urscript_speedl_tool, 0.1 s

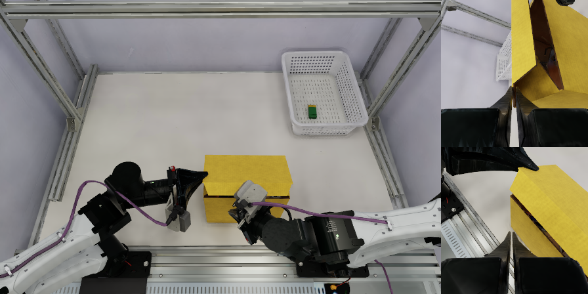R 23 704 242, -73 34 60, 63 -2 78, 0. L -46 698 333, 98 11 19, -1 89 -45, 3. Camera 954, -1 86 51, 100 1 0

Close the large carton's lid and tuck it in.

speedl(in_tool([0.009, -0.002, -0.002, 0.00, 0.00, 0.00]), a=5) # right
rq_move(255) # right
speedl(in_tool([0.004, 0.003, 0.002, 0.00, 0.00, 0.00]), a=5) # left
rq_move(255) # left
